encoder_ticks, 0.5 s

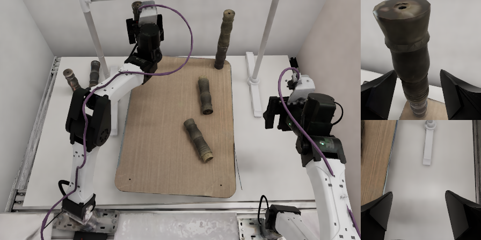R joints -5 55 53 -29 -9 -5, 306 -294 256, 85 12 -51, 14 -99 -1, 80. L joints -21 126 105 20 -40 0, 625 162 288, 95 30 -2, 30 -95 -1, 65. Camera -141 -3 961, 50 1 -87, 5 -100 1
1991,2672,2653,1717,1949,1987,80,1805,3482,3246,2275,1589,2045,65

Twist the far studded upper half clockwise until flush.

1991,2672,2653,1717,1949,1987,80,1814,3482,3252,2269,1598,2045,50
